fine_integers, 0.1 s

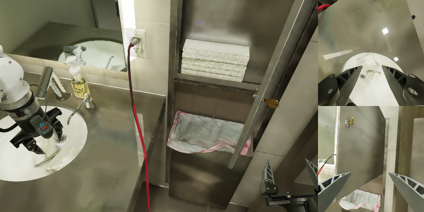R 419 -198 207, 96 18 20, 17 -98 6, 84. L 449 458 108, 3 -6 -100, -87 49 -5, 54. Camera 78 64 712, 69 10 -72, 15 -99 0
41874,-19816,20701,-19108,-2401,-23621,8437,44894,45836,10785,15755,-27119,1000,5360

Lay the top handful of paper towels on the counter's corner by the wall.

41874,-19816,20701,-19108,-2401,-23621,8437,46009,43431,11934,16200,-27351,1928,5378
